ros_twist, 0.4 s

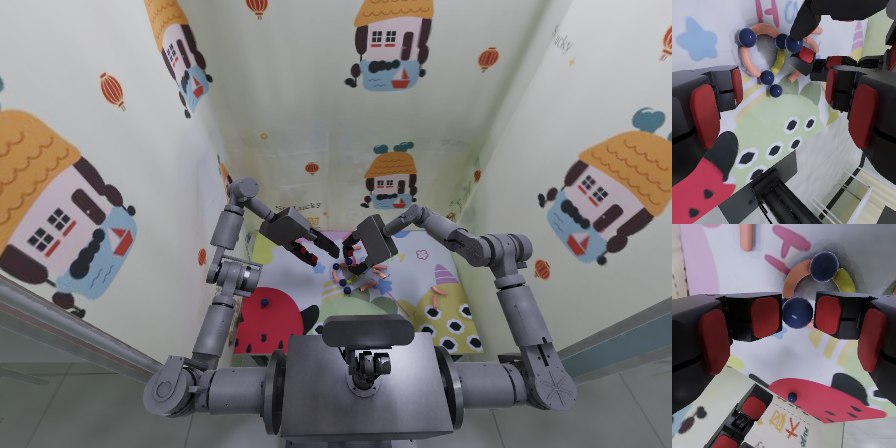R 575 -9 87, 16 46 -87, -85 -38 -36, 6. L 528 93 179, -9 -64 -76, -16 -75 65, 106. Camera -124 56 1162, 65 -1 -76, -2 -100 0

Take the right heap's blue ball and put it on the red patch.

right_twist: {linear: {x: -0.067, y: 0.131, z: 0.099}, angular: {x: 0.57, y: 0.73, z: -0.88}}
right_gripper: {position: 0.000}
left_twist: {linear: {x: 0.000, y: 0.000, z: 0.000}, angular: {x: 0.00, y: 0.00, z: 0.00}}
left_gripper: {position: 0.106}
